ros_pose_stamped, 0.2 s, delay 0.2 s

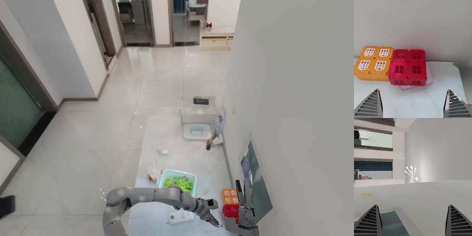R 320 -255 467, 91 -2 41, -41 1 91, 119. L 287 -187 105, 2 -63 -77, -100 -3 0, 117. Camera -51 38 1292, 70 0 -72, -3 -100 -2
right_pose: {position: {x: 0.3200, y: -0.2553, z: 0.4668}, orientation: {x: 0.389, y: 0.379, z: 0.588, w: 0.600}}
right_gripper: {position: 0.1192}
left_pose: {position: {x: 0.2874, y: -0.1871, z: 0.1053}, orientation: {x: 0.676, y: -0.657, z: 0.241, w: 0.233}}
left_gripper: {position: 0.1169}

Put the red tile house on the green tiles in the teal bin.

right_pose: {position: {x: 0.3200, y: -0.2551, z: 0.4668}, orientation: {x: 0.388, y: 0.378, z: 0.588, w: 0.600}}
left_pose: {position: {x: 0.2949, y: -0.2138, z: 0.1024}, orientation: {x: 0.673, y: -0.659, z: 0.241, w: 0.234}}
left_gripper: {position: 0.1175}
